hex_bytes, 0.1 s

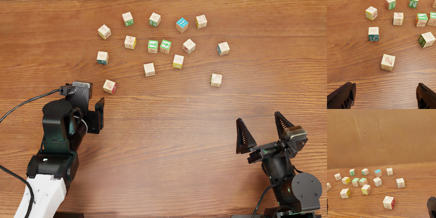R 225 696 219, -26 0 96, 94 20 26, 97. L -189 756 292, 12 56 82, 99 -2 -14, 56. Camera 909, 0 94 33, 100 0 0

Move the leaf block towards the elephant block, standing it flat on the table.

8008008008008008000008267FA8D27AB6BD85C6BF
